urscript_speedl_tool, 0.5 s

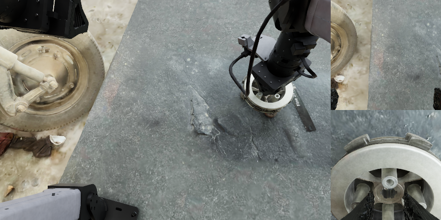R 188 505 271, 0 100 -1, 83 1 56, 32. L -203 258 276, 11 89 45, 97 0 -23, 94. Camera 568, -10 91 40, 99 11 0

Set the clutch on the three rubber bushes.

speedl(in_tool([0.000, 0.000, 0.021, 0.00, 0.00, -0.01]), a=5) # right
rq_move(133) # right
speedl(in_tool([0.000, 0.000, 0.000, 0.00, 0.00, 0.00]), a=5) # left
rq_move(0) # left
